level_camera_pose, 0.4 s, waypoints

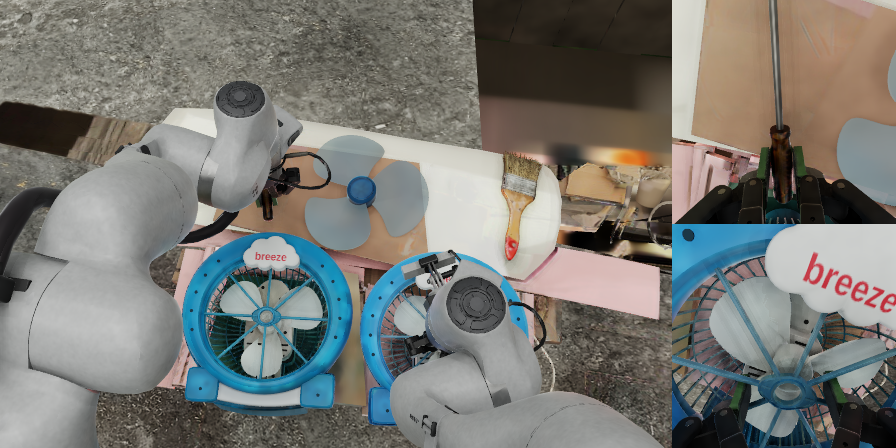R 176 1110 278, 4 99 13, 93 -8 35, 63. L -128 1153 552, 1 100 3, 99 -1 12, 19. Camera 1261, 0 92 40, 100 0 0
R544778320504599513593492535063 L468788388501600503599499512019

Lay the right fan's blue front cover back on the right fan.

R544779320504599513593492535023 L468790389499600504599500511000
